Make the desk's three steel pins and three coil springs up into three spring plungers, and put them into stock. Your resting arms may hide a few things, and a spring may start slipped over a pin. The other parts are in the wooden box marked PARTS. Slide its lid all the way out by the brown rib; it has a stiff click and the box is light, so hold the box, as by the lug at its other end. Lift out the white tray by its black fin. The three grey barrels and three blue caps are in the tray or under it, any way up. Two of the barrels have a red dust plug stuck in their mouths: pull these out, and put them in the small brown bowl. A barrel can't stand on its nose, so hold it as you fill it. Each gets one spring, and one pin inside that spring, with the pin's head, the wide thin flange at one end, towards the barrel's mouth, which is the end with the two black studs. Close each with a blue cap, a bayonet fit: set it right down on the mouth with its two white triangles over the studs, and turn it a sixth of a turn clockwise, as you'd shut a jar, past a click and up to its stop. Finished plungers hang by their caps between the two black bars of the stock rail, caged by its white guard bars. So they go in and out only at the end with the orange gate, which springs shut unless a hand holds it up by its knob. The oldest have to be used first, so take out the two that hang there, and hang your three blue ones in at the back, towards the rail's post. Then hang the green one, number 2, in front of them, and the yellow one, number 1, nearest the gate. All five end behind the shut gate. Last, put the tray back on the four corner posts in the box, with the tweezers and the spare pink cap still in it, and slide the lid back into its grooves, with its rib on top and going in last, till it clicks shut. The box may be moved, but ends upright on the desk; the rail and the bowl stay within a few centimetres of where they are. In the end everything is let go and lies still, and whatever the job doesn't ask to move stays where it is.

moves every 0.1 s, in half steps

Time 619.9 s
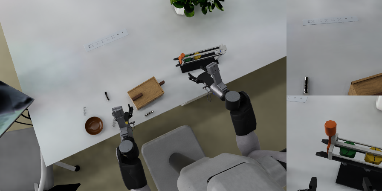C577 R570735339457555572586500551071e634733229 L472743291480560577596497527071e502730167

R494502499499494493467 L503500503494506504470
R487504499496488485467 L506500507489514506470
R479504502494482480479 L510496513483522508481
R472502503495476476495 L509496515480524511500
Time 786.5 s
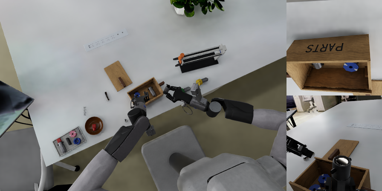C577 R529740313411518542545524586025e662706265 L497743308499582557408521468044e450672206

L489518519483468503500
L490518517485468504500
L488520517487468505500
L491522516487468505500
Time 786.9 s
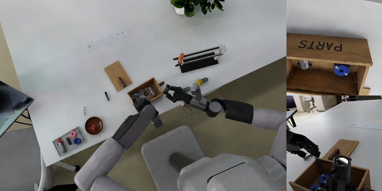C577 R529740313411518542545524586025e662706265 L493747311483588545418513444044e456674218

L492520514489470506500
L494516513491476505500e530480551
L496514509491480505500e524470544
L491500511498490505500
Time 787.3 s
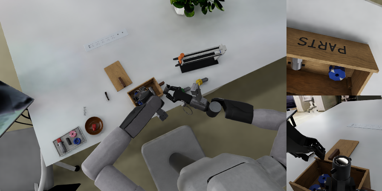C577 R529740313411518542545524586025e662706265 L492751313474590535428506431044e461672227

L494502508498490504500
L491508505496484505500e520476529
L495510506495484506500e526470536
L490502513499486508500
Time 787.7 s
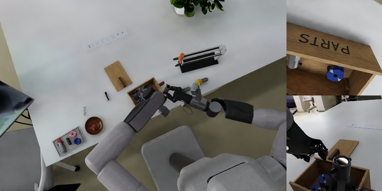C577 R529740313411518542545524586025e662706265 L491753314468590530435502424044e465669232

L492502507498490505500
Le510482513
Le506480507
L498494504
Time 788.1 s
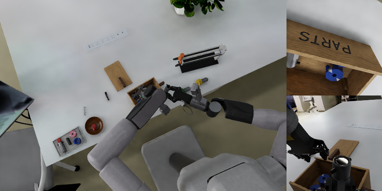C577 R529740313411518542545524586025e662706265 L490754314465589528438500421044e467667235

L499496502
hold
hold
L501496503
L501496503
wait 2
L502526501
L500554500
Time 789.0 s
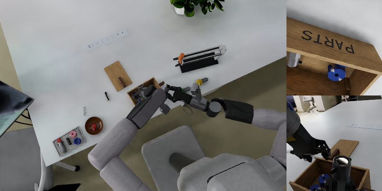C577 R529740313411518542545524586025e662706265 L490756315465589529438501421044e468667235

L501572494
L501566494498502499500e516508514
L502554496e516500514
L494536499
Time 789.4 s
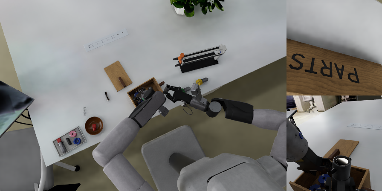C577 R529740313411518542545524586025e662706265 L491768315465589528438501422044e471670237

L498522499
L500524496
L498522499
L499524497e509498509
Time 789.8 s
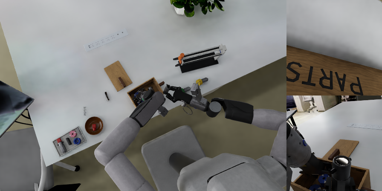C577 R529740313411518542545524586025e662706265 L490772314466590528438501422044e472672238

L501520498e509494509
L498512499
L497512501
L500516500
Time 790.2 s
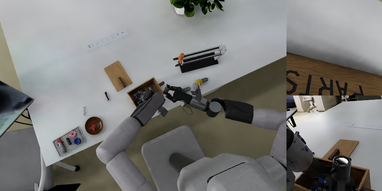C577 R529740313411518542545524586025e662706265 L490775315465589528438501422044e473672239

L502516496
L502510496500500500480
L501504498500500500480
L500504500500500500487
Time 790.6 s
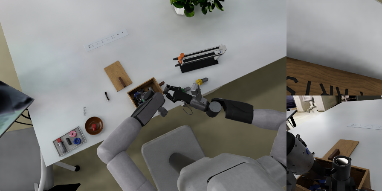C577 R529740313411518542545524586025e662706265 L490776315465589528438501422037e474673239

L501504498500500500488
L501502498500502500488
hold
L499504497
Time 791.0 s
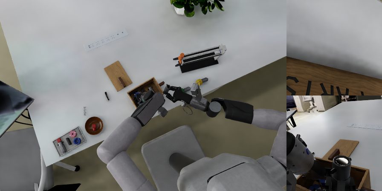C577 R529740313411518542545524586025e662706265 L490776315465589529437501422037e473673239

L499504497
L499502497
L500502496
L499504497
L499504497
L499502497
L499502497
L501504498
L499504497
L499502497
L500502496
L500504496
L499504497
L501502498
L501502498
L499504497
L499502497
L499502497
L501504498
L501504498
L500502496
L500502496
L502504496
L501502498
L499502497
R493502497502492496490 L499480497
R483504494504484491490 L499456497
R479504497509478491490 L499434502
R477502497509476491490 L501424503
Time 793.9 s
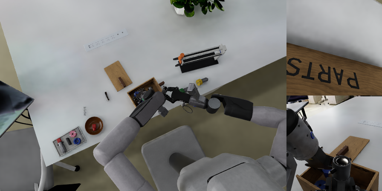C577 R525741311407522530534519592025e661705268 L490767314465589528437500422037e471667238

R480506500508480493490 L501434503
R478502499509480495490 L504434502500504500490e494444495
R479506497507478494490 L508430497500510500490e493434492
R478502499508478497490 L506422501504512502490
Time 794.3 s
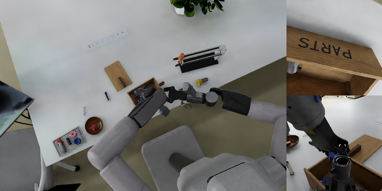C577 R521742309404525515518513597025e657704272 L492754314467589530434501425037e469657237

R479502502509480500490 L511428496502516501490
R478504499509480500490 L517428492502522501490
R478504499509480500490 L520426494502522501490e493438477
R484502502504488500490 L513448495502514501490e499446487
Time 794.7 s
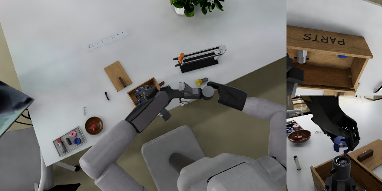C577 R517743308403524502504507600025e652705275 L495740313471589535424501435037e467647232

R486502502505488502490 L515448496504516502490
R483504494507480503490 L523444488502520501490
R479504497507480503490 L528432491504520502490
R483500503505488504490 L520452494502512501490e507456485
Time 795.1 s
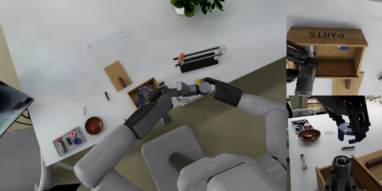C577 R514744306403522491491503600025e646706278 L500729311476589539417502445037e466639229

R486502502505490504490 L526460490502510501490e513456490
R486504498506486505490 L530462487501510503490
R486504498506488505490 L533464486501510503490
R488502501505490504490e475512502 L526470490502508501490
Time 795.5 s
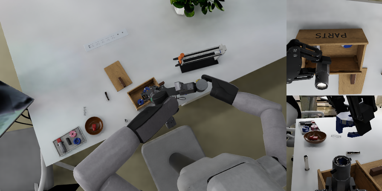C577 R511744305404519482481498598025e641707279 L506722308477588542413501450037e468633227

R491502500503492503490 L522476490502506501490
R491500505502496505490 L517482492e518466495
R497502503 L513496495500504500490e520468500
R498500504 L507504499
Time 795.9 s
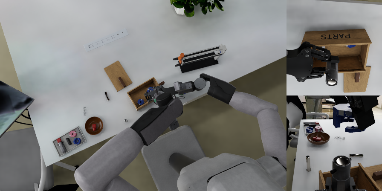C577 R510745305404517479478497598025e639709279 L509720307479588543412502452037e471628227

L507510494
L511512494
L511514494500502500490
L509514495e511492505
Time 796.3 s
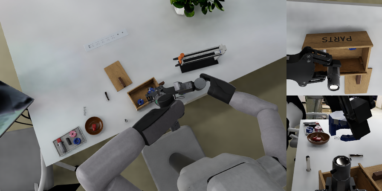C577 R510745305404517479478497598025e639709279 L511722307479588543412502453037e471628228

L504508495e510490502
hold
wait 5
L500504500
L500508500
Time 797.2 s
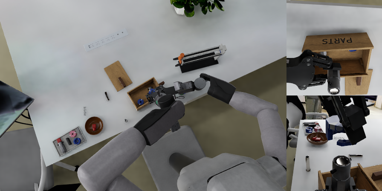C577 R510745305404517479478496598025e638709279 L511723306479588543412502453037e473627228

L502514501
L502518501
L502514501
L499512502
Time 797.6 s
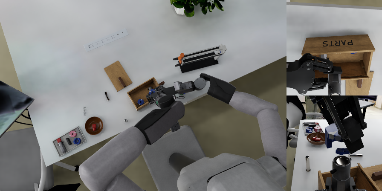C577 R510745305404517479478496598025e638709279 L512725306479588543412502453037e473628229

L501514503
L500514500
L502514501
L502516501
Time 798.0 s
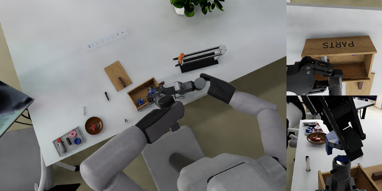C577 R510745305404517479478496598025e638709279 L512728307479588543412502453037e473629230

L502514501
L499514502
L499514502
L500516500
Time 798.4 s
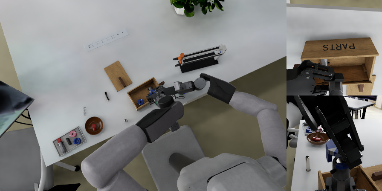C577 R510745305404517479478496598025e638709279 L512730307479588543412502453037e474630231

L500516500
L499516502
L499518502
L500514500
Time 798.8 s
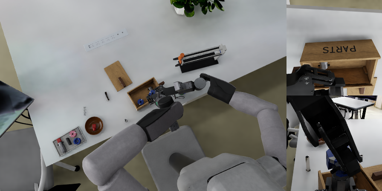C577 R510745305404517479478496598025e638709279 L512733307479588543412502453037e474632232

L500514500
L500516500
L500514500
L498514499
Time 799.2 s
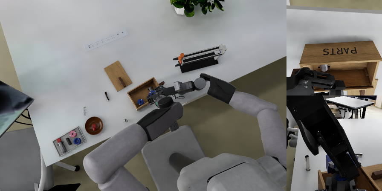C577 R510745306404518480479496598025e638709279 L512735307479588543412502453037e474633233

L498518499
L498518499
R498494499 L497514497e492516503
R496492498 L500500500
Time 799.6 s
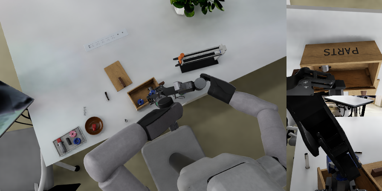C577 R510746306404519480479497598025e639709279 L512736308479587544411502454037e474634234

R497490497 L500500500500500500490
R496492498
R496492498
R497492497
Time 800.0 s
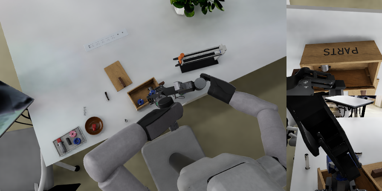C577 R510746306404518480479497598025e639709279 L512735308479587544411502454037e473634234

R497492497
R497494497 L500506500500506500490
R497494497 L500510500500510500490
R497492497 L498510499498522499490
R496492494 L498506499497532501490
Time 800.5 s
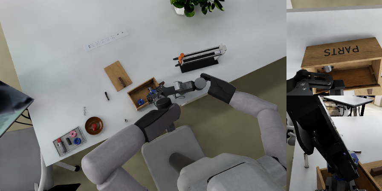C577 R511746306404519480479497598025e639709279 L513736308485587546406502466037e472634232

R494490493 L497504497499534502490
R494490493 L497504497499534502490e473510477
R494490493 L497506497499534502490e470516478
R496490494 L499506497498532499490
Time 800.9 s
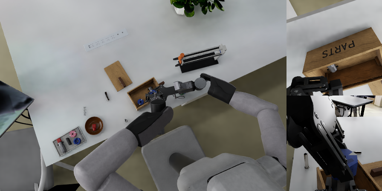C577 R510746306404519480479497598025e639709279 L513736308496587549400500491037e467635227

R496490494 L499506497498532499490
R496490494 L499506497500534500490
R494490493 L497506497499534502490e478518481
R494490493 L497506497497534501490e477522483
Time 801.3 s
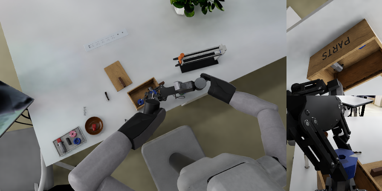C577 R511746306404519480479497598025e639709279 L513736308508587549402499518037e464636224

R495490496 L498506499498532499490
R495490496 L498506499500532500490
R496490494 L499506497499532502490
R494490493 L497506497497534501490e489518495
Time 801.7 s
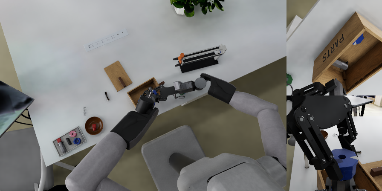C577 R511746306404519480479497598025e639709279 L514736308519587545410498543037e462637222

R494490493 L497506497497534501490e489520495
R495492496 L499506497498532499490
R495492496 L498506499500518500490
R495492496 L498508499
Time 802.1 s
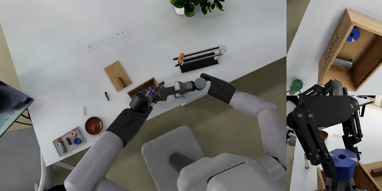C577 R510746306404519480479497598025e639709279 L514736308527587541419498558037e461639221

R495492496 L498508499
R495492496 L498508499
R495492496 L498508499
R496492494 L498506499
R496492494 L499506497
R495492496 L499508497
R495492496 L498506499499500502516
R495492496 L498506499499500502516
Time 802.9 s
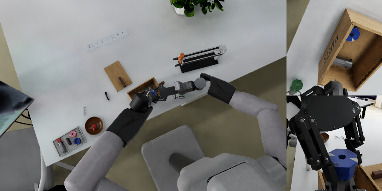C577 R510744305404517479478496598025e639709279 L514736308527587541419498559045e461639222

L498506499500500500512
R505510504 L496504498
R505508504 L496504498
R504508502 L498504499
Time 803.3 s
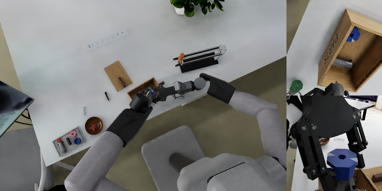C577 R509744305404517479478496597025e638709279 L514736308527587541419498559052e461639221

R502506501
R502504501
R502504501
R502504501
R502504501
R502504501
R502504501
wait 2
L500472500
L500444500498498499500
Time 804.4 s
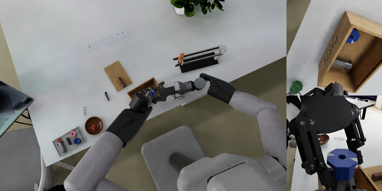C577 R509744305404517479478496598025e638709279 L513734307527588540419498558052e461639222

L520442524497486492495
L534460546496474485495
R507504508497506492490 L540484553494470484500
R515506515497512483490 L538498552492470483500
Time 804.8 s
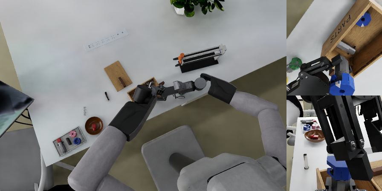C577 R510745306404520481480498598025e639709279 L518727315528587542410508543048e463637224

R522504519498518479490 L540502548491472481500
R527504523497524477490 L537502549491470481500e522530538
R531504525496526479490 L534502546491470481500
R531504525496528480490 L535502540491472481500
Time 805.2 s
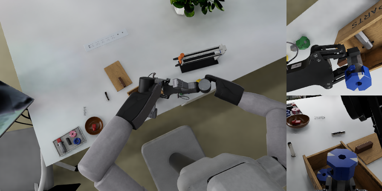C577 R516748313407538500501503600025e648704279 L526728326531585542405525518048e468643233

R531506525497530481490 L528500535490470483500
R529504524498530484490 L526500531491470481500
R527504523498530486490 L522500525491470481500
R527506523499532487490 L517500521491470481500
